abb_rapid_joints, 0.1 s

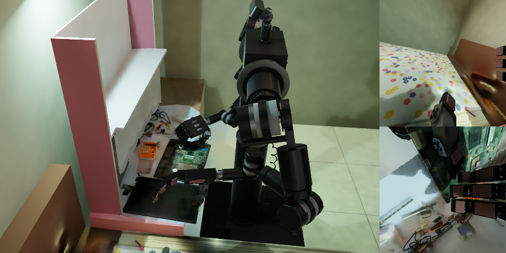R joints 108 -73 -156 -62 -149 35 146, 385 -184 27, 6 74 -67, 100 0 9, 18, tips -23 94 156, -26 124 152, -41 128 115, -37 148 90. L joints 105 66 125 119 80 -55 149, 274 492 222, 54 2 -84, -54 -76 -36, 122, tips -34 -91 164, 70 -223 214, 66 -250 188, 62 -267 155. Camera 117 1550 1361, 12 -82 -56, -99 -14 0
T_ROB_R: MoveAbsJ [108.4,-73.1,-156.0,-62.1,-149.1,34.7,146.4], vmax, fine, tool0;
T_ROB_R: g_MoveTo 18.2;
T_ROB_R: Set_thumb [-22.9,93.8,156.2];
T_ROB_R: Set_index [-25.8,123.6,152.0];
T_ROB_R: Set_middle [-40.7,127.9,114.6];
T_ROB_R: Set_ring [-37.4,147.8,90.3];
T_ROB_L: MoveAbsJ [105.3,66.0,124.6,118.7,80.2,-55.2,148.6], vmax, fine, tool0;
T_ROB_L: g_MoveTo 122.0;
T_ROB_L: Set_thumb [-34.3,-90.9,164.1];
T_ROB_L: Set_index [69.8,-223.4,214.3];
T_ROB_L: Set_middle [65.8,-250.1,188.5];
T_ROB_L: Set_ring [62.5,-267.4,155.2];

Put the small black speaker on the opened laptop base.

T_ROB_R: MoveAbsJ [108.6,-73.4,-156.4,-61.2,-148.9,35.3,146.5], vmax, fine, tool0;
T_ROB_R: g_MoveTo 17.5;
T_ROB_R: Set_thumb [-22.7,93.8,156.5];
T_ROB_R: Set_index [-25.8,123.9,152.3];
T_ROB_R: Set_middle [-40.7,127.7,114.4];
T_ROB_R: Set_ring [-37.4,147.7,90.2];
T_ROB_L: Set_thumb [-34.2,-91.0,164.0];
T_ROB_L: Set_index [69.7,-223.3,214.3];
T_ROB_L: Set_middle [65.2,-249.9,188.5];
T_ROB_L: Set_ring [61.9,-267.2,155.2];
